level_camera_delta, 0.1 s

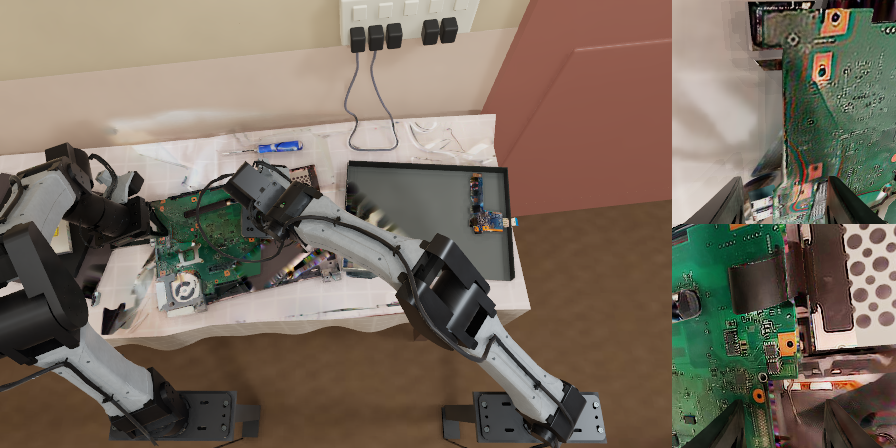R -163 856 333, -35 89 28, 94 34 9, 39. L -371 855 309, 35 94 5, 92 -35 20, 40. Camera 889, -3 93 36, 100 3 0

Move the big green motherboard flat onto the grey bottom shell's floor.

R491501501501500501501 L506502507502499501499
